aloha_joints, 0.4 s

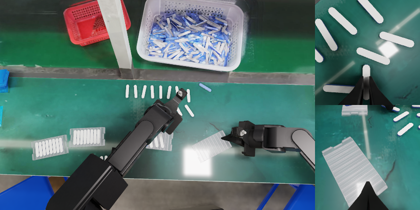R joints -44 41 62 -66 -38 50 14, 465 -175 27, 19 71 -68, 97 -25 0, 0. L joints 56 -9 -75 52 56 -4 -55, 566 -1 17, 27 -27 -93, -72 -69 -1, 8. Camera 354 59 896, 28 -3 -96, -10 -99 0
[0.978, -0.153, -1.303, 0.912, 0.980, -0.063, -0.953, 0.08, -0.760, 0.710, 1.079, -1.151, -0.660, 0.878, 0.236, 0.00]

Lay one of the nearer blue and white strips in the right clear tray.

[0.965, -0.183, -1.279, 1.183, 0.959, 0.245, -1.079, 0.05, -0.761, 0.678, 1.091, -1.094, -0.612, 0.889, 0.192, 0.00]
